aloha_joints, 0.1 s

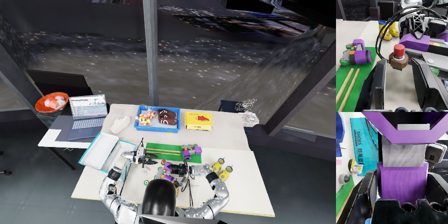R joints -63 -59 63 16 -42 -63 -34, 252 -12 163, -4 100 -1, 0 1 100, 51. L joints -39 57 -14 -1 -54 19 -70, 286 64 191, 7 -99 -13, -100 -7 0, 28. Camera -85 -15 1019, 67 5 -74, 11 -99 3
[-0.679, 0.997, -0.240, -0.021, -0.934, 0.338, -1.225, 0.34, -1.096, -1.032, 1.103, 0.283, -0.737, -1.096, -0.602, 0.61]

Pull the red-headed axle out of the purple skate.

[-0.700, 0.916, -0.291, -0.072, -0.901, 0.354, -1.125, 0.34, -1.096, -1.031, 1.103, 0.283, -0.737, -1.096, -0.602, 0.13]
